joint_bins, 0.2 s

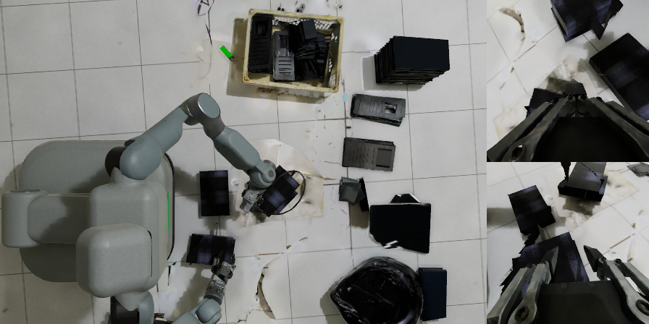R joints -76 32 -3 96 14 -6 -30, 278 -195 113, 25 59 -77, 92 -40 0, 52. L joints 27 -58 39 -75 11 -5 58, 365 3 113, -16 -52 -84, -85 51 -15, 0. Camera 299 240 2021, 3 -2 -100, 100 -1 3

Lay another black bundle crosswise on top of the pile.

124 120 128 126 128 137 124 127 134 125 128 122 126 139 127 0
